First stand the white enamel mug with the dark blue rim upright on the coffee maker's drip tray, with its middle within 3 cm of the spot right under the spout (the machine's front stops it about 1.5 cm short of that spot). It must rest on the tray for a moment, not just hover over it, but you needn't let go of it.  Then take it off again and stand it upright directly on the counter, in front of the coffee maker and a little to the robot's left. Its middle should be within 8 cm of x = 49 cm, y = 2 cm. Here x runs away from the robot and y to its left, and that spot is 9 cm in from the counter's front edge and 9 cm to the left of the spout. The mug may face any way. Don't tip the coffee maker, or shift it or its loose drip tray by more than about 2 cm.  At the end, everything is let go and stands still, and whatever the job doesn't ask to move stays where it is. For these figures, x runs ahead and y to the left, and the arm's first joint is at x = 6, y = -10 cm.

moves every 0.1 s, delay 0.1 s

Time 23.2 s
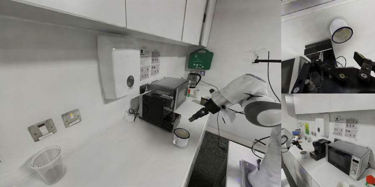C521 R577599382452581533426482435088e707526303

hold
hold
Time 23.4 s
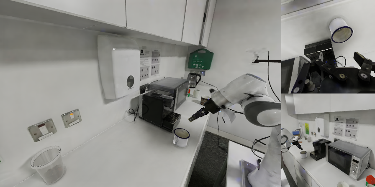C521 R577598382452581533426482435088e706526303

hold
hold
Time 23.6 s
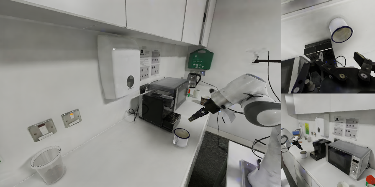C521 R577599382452581533426482435088e706526303

hold
hold
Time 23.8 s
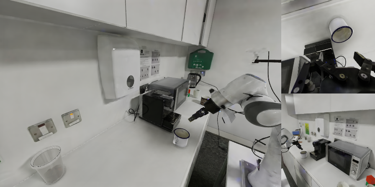C521 R577599382452581533426482436088e706526303

hold
hold
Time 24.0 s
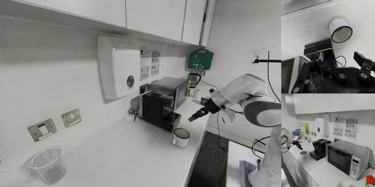C521 R577599382452581533426482436088e706526303

hold
hold
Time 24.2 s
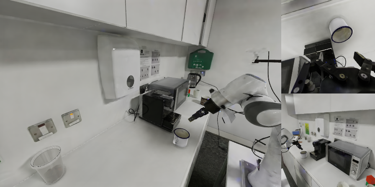C521 R577599382452581533426482436088e706526303

hold
hold
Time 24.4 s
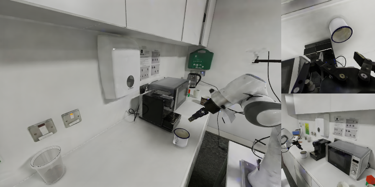C521 R577599382452581533426482436088e706526303

hold
hold
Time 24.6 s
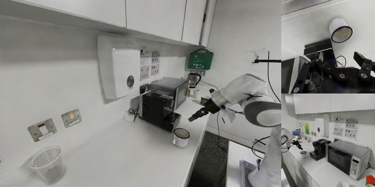C521 R577599382452581533426482436088e706526303

done
